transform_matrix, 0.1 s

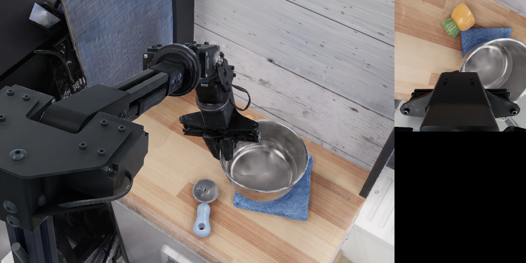R 331 44 78, 6 -19 -98, 34 -92 20, 4. Camera 2 -150 625, 48 35 -80, 59 -81 0
matrix: 0.940 0.335 0.057 0.331 0.340 -0.922 -0.187 0.044 -0.010 0.195 -0.981 0.078; gripper: 0.004

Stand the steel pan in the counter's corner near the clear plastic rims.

matrix: 0.918 0.392 0.065 0.319 0.397 -0.901 -0.178 0.067 -0.011 0.189 -0.982 0.089; gripper: 0.000
